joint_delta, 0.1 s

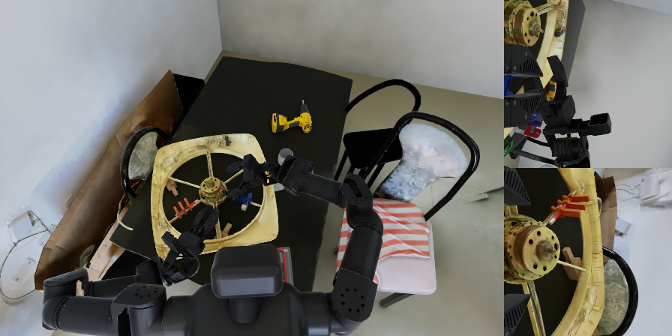R joints -86 -32 104 -80 -72 3 32, 549 94 143, 11 87 -49, 99 -12 2, 103. L joints -47 79 -103 -135 49 -40 37, 390 122 208, 88 -48 -1, -46 -84 28, 22. Camera -105 -22 1185, 57 -1 -82, -4 -100 -2

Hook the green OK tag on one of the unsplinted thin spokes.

R501500503501500504501499 L547463528500460496560499
